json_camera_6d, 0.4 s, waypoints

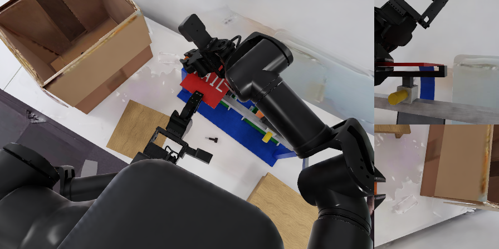R -2 -202 748, -51 -22 83, 60 -78 17, 16. L 32 -85 723, 51 -84 18, 4 23 97, 5. Camera 966, 0 -20 -98
{"right": {"position": [-0.002, -0.202, 0.748], "rotation": [-0.611, -0.587, -0.531, 0.604, -0.780, 0.166], "gripper": 0.016}, "left": {"position": [0.032, -0.085, 0.723], "rotation": [0.860, 0.488, -0.150, 0.039, 0.231, 0.972], "gripper": 0.005}}

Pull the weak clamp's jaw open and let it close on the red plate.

{"right": {"position": [-0.002, -0.202, 0.747], "rotation": [-0.609, -0.582, -0.539, 0.607, -0.779, 0.155], "gripper": 0.008}, "left": {"position": [0.033, -0.083, 0.732], "rotation": [0.860, 0.488, -0.150, 0.039, 0.231, 0.972], "gripper": 0.000}}
